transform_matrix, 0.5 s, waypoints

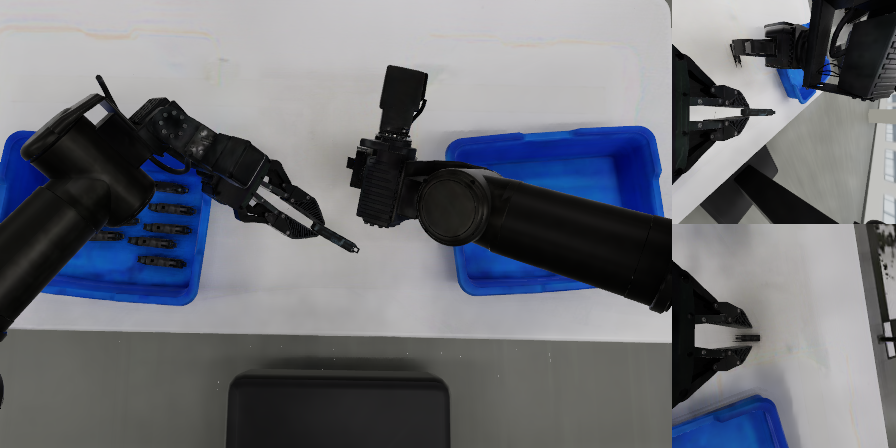R 514 -59 53, 34 -6 -94, -18 -98 0, 29. L 406 44 115, -38 -70 -61, -88 48 0, 13. Camera 300 8 851, 14 0 -99, 2 -100 0
right matrix: 0.926 -0.175 0.335 0.514 -0.166 -0.985 -0.057 -0.059 0.340 -0.002 -0.940 0.053; gripper: 0.029
left matrix: -0.295 -0.877 -0.379 0.406 -0.534 0.480 -0.696 0.044 0.792 -0.003 -0.610 0.115; gripper: 0.013

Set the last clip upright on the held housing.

right matrix: 0.928 -0.162 0.337 0.512 -0.153 -0.987 -0.056 -0.061 0.341 0.000 -0.940 0.017; gripper: 0.030
left matrix: -0.303 -0.870 -0.389 0.407 -0.530 0.493 -0.690 0.045 0.792 -0.003 -0.610 0.114; gripper: 0.000
